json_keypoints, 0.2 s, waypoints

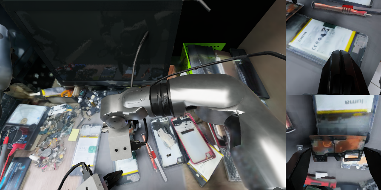R 204 69 32, 1 2 -100, -17 99 2, 67. L 79 73 16, 50 -70 -50, -82 -58 -1, 0. Camera 104 5 426, 51 0 -86, 1 -100 0
{"right": {"points": [202.8, 67.2, 152.2, 210.8, 26.5, 31.5, 196.3, 112.1, 32.9]}, "left": {"points": [18.8, 157.7, 76.6, 71.1, 67.5, 16.3, 87.4, 79.1, 16.4]}}

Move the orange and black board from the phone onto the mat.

{"right": {"points": [224.3, 55.3, 150.9, 226.6, 23.3, 28.5, 220.5, 103.5, 33.9]}, "left": {"points": [19.7, 159.0, 74.4, 71.1, 69.5, 12.4, 87.4, 81.2, 12.3]}}
